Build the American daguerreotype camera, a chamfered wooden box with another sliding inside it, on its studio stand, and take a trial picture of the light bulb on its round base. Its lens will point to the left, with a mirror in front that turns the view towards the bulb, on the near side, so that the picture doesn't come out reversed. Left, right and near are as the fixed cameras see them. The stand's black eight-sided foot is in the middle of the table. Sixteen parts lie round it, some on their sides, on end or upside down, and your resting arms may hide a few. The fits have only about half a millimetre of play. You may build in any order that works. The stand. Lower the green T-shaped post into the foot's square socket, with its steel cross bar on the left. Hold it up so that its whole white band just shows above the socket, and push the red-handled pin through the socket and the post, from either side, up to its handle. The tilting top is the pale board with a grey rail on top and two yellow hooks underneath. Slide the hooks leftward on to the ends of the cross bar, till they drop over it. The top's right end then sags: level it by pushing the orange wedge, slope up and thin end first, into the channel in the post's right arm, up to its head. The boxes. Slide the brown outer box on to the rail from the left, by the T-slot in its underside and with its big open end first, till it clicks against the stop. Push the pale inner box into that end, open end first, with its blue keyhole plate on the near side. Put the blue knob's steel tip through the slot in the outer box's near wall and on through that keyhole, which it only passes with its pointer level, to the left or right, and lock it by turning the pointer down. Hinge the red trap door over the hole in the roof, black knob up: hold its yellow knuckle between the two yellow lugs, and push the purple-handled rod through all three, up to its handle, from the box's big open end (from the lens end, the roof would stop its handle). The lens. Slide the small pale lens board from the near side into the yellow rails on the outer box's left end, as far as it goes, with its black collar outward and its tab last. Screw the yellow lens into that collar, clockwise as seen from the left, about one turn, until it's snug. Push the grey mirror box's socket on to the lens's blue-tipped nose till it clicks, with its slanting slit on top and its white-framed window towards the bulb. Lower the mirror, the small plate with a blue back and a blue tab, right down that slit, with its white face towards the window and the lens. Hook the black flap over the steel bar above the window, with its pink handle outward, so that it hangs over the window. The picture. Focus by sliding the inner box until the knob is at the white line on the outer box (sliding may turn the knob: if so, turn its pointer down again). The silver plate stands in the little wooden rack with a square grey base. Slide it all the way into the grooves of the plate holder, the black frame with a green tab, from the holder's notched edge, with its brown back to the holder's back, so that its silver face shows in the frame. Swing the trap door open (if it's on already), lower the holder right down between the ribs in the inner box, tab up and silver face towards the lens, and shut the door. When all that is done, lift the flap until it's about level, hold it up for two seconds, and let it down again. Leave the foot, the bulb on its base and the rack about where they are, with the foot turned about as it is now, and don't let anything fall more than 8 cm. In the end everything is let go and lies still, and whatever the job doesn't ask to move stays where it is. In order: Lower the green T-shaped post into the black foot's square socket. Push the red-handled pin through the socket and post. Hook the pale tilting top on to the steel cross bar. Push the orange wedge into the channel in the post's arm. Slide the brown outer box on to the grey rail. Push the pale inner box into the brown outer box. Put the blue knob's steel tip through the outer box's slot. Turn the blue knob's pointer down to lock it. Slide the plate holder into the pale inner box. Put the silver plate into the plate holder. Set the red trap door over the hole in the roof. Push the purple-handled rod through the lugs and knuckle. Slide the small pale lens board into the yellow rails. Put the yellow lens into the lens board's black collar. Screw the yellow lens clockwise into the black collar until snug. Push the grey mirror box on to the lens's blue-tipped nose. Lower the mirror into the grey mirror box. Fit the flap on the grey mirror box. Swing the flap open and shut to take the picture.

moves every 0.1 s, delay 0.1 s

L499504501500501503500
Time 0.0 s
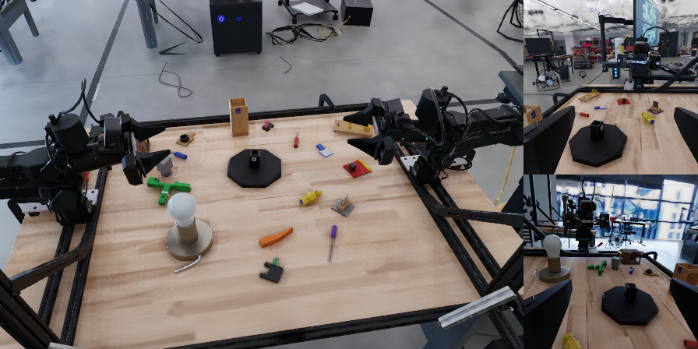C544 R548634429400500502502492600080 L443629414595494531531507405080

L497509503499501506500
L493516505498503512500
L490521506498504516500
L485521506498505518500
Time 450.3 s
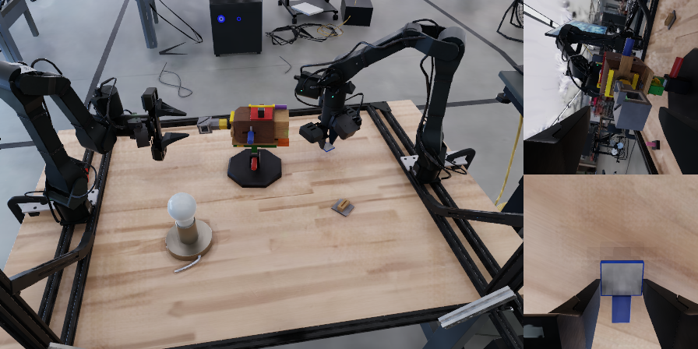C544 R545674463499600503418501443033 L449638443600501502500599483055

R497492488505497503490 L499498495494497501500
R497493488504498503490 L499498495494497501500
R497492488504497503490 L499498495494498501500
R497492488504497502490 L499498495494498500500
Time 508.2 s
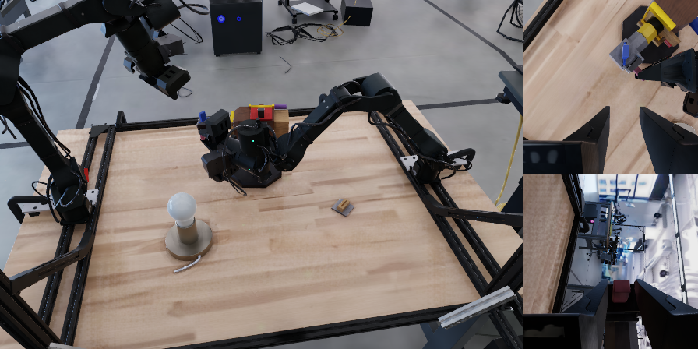C544 R458643438422506562491400498020 L444615437527594520570495428023

R500501500500500500495
R499500500500500500495
R500501500500500500495
R499500500500500500495
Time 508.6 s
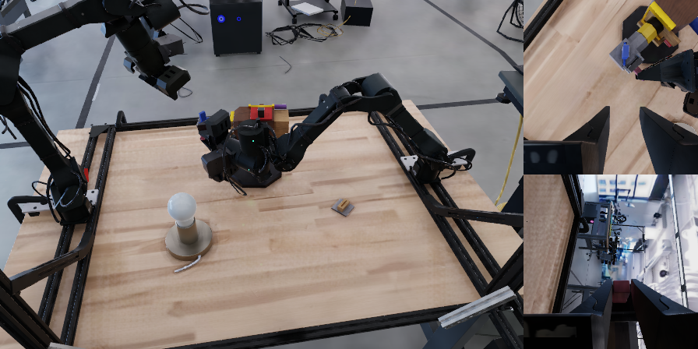C544 R458643438422506562491400498013 L444615437527594520570495428023

R499500500500500500495
R500500500500500500495
R500500499500500500495
R500501500500500500495
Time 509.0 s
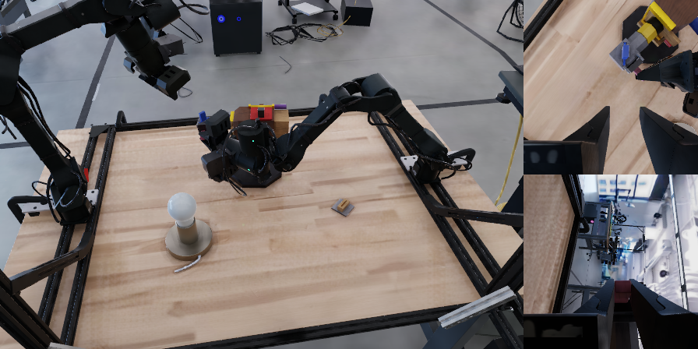C544 R457644438422506562491400498011 L444615437527594520570495428023

R500499499500500500508
R500499499496500500500
R499499498493500500500
R499497498487501501500
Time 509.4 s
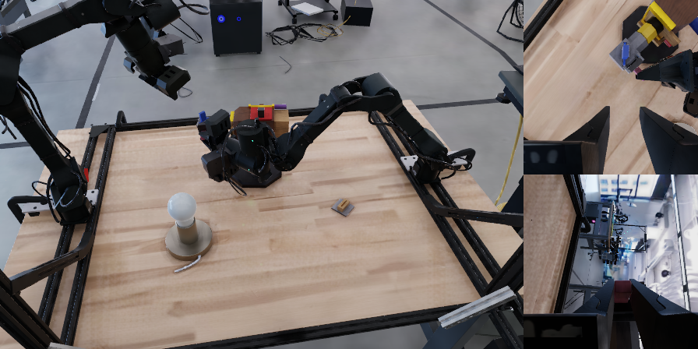C544 R458644437422508563490400501012 L444615437527594520570495428023

R500497497482501501500
R500495497480501502500
R500495498480501501500
R499495498479501501500
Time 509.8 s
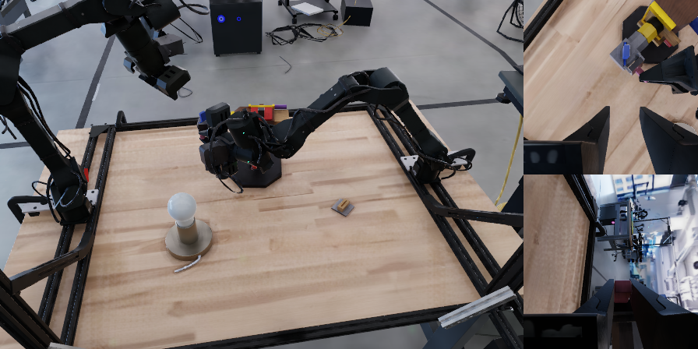C544 R458642436424524560492404528012 L444615437527594520570495428023

R499495498479501501500
R499495498479501502500
R499495498480501501500
R499494499480501501500
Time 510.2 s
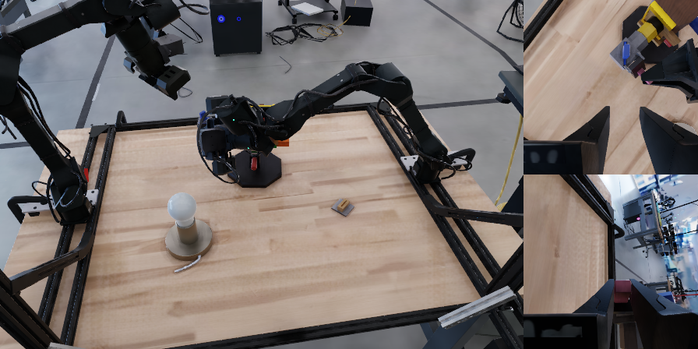C544 R458641435425540553494416554012 L444615437527594520570495428023

R499495499480501501500
R499495499479501501500
R499495499479501501500
R499495500480501501500
